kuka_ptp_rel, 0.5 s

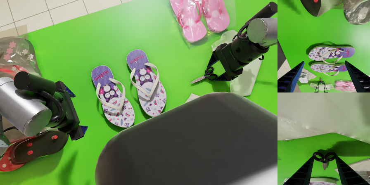R joints -11 -51 11 -74 -75 74 -10, 270 -358 19, 0 31 -95, -100 0 0, 53. L joints -40 52 -38 -117 67 90 -60, 304 129 169, 0 -18 -98, 100 0 0, 102. Camera 135 5 939, 19 -8 -98, -41 -91 0

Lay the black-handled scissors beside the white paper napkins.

R: PTP_REL {A1 -0.25, A2 0.26, A3 0.08, A4 1.08, A5 -0.35, A6 -0.12, A7 -0.86}
R: GRIP(79.7)
L: PTP_REL {A1 -0.26, A2 0.25, A3 -0.36, A4 0.02, A5 0.19, A6 -0.28, A7 -0.13}
L: GRIP(103.0)
